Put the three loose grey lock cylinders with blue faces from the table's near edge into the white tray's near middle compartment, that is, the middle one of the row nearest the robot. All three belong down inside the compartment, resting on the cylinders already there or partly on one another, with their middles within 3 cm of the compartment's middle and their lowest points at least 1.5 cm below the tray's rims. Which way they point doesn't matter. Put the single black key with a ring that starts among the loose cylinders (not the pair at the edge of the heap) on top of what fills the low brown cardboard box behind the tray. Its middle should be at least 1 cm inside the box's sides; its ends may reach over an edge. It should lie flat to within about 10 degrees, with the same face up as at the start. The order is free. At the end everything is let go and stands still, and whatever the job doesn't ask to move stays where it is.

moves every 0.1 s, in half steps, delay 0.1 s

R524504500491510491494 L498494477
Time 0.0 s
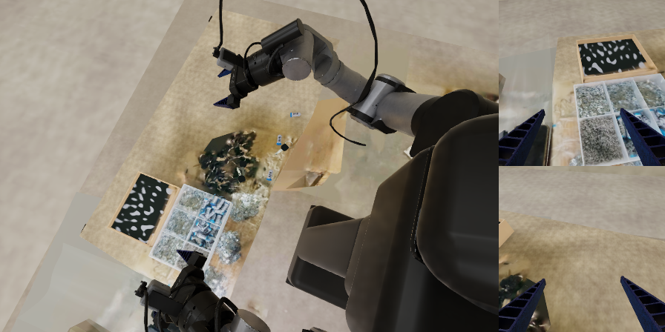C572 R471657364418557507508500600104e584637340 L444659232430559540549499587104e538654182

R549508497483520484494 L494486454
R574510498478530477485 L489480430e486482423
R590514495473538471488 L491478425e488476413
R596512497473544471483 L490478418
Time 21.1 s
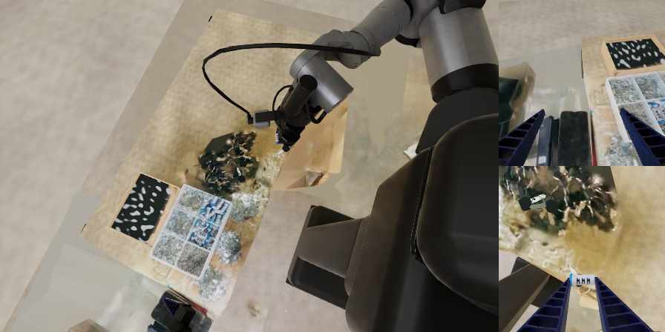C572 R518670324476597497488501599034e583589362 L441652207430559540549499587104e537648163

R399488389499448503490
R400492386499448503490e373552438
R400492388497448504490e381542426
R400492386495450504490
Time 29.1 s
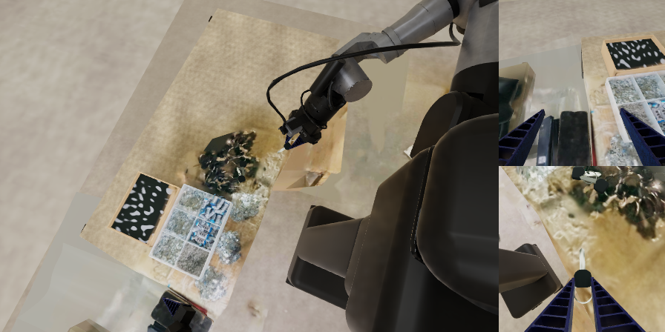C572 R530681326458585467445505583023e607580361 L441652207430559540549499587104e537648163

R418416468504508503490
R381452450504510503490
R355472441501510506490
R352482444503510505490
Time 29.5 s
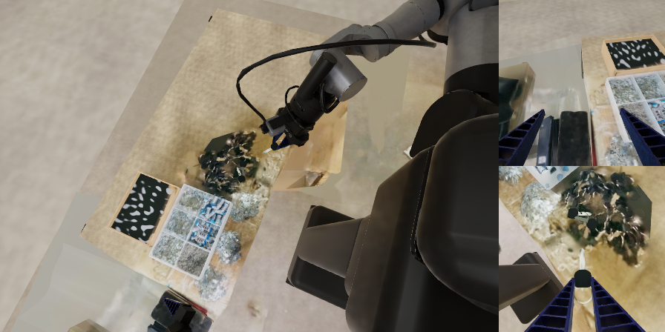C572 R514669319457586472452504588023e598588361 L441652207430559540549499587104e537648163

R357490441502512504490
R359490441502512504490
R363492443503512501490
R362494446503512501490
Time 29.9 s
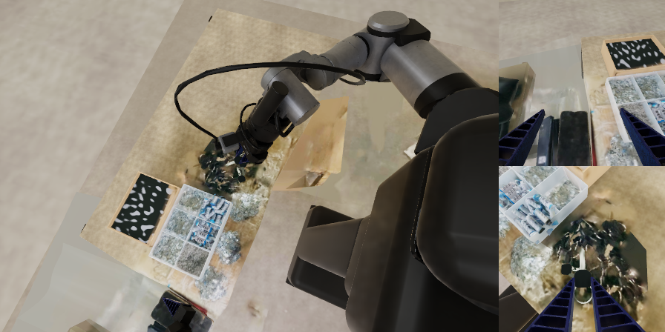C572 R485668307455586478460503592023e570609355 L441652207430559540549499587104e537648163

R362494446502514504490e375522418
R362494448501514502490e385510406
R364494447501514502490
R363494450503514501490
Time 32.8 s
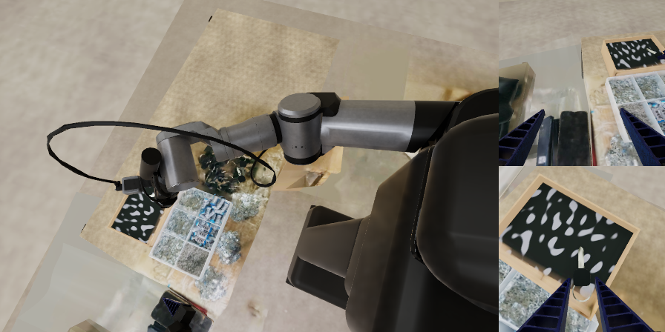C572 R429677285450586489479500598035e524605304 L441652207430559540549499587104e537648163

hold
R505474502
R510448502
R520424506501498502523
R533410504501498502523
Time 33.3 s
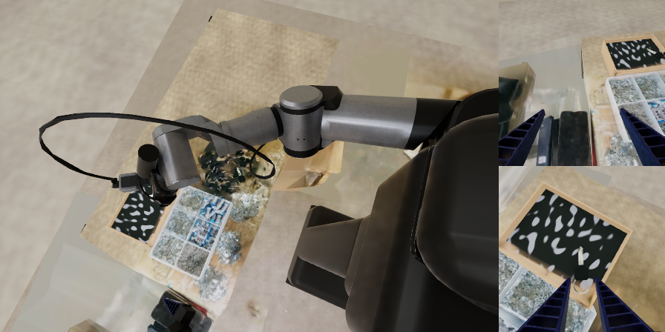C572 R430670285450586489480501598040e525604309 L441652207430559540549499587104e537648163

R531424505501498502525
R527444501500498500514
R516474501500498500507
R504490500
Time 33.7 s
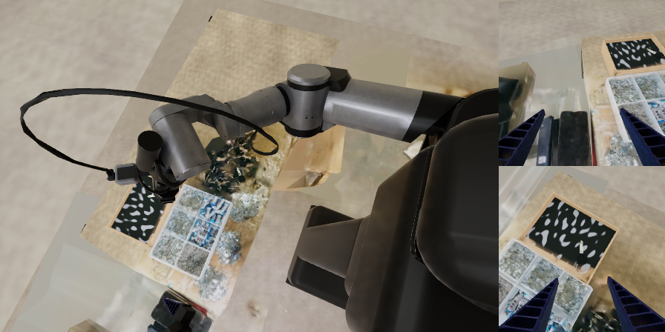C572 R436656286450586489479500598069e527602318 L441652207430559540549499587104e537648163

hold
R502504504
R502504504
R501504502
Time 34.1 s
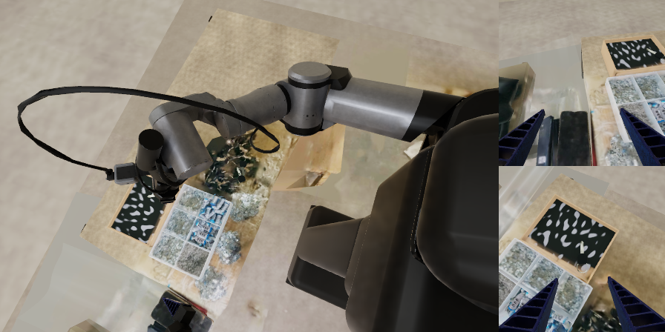C572 R436656286449586489479500598069e527601319 L441652207430559540549499587104e537648163

hold
hold
hold
hold
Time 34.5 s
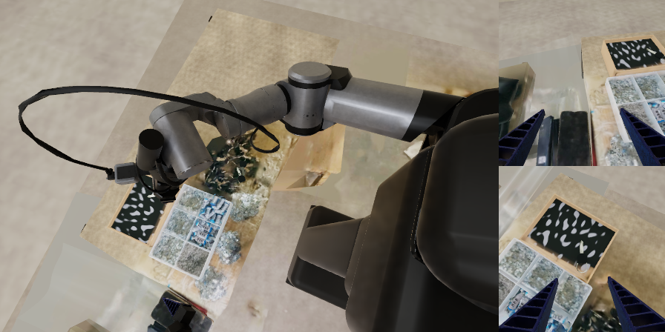C572 R436656286449586489479500598069e527602319 L441652207430559540549499587104e537648163

hold
hold
hold
hold
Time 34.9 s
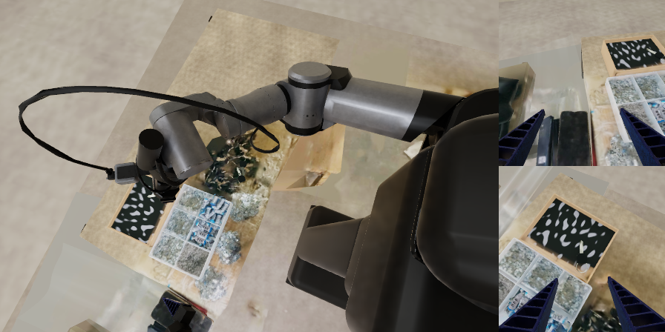C572 R436656286450586489479500598069e527602319 L441652207430559540549499587104e537648163

hold
hold
hold
hold
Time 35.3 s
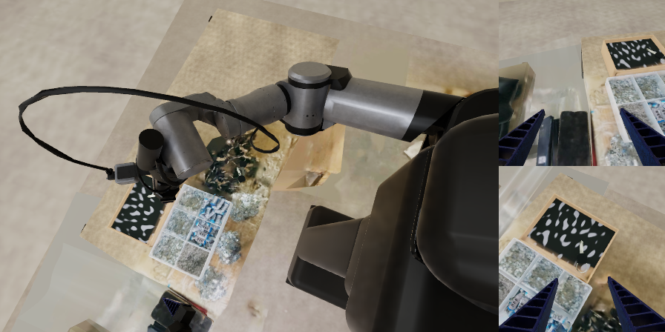C572 R436656286450586489479500598069e527602319 L441652207430559540549499587104e537648163

done
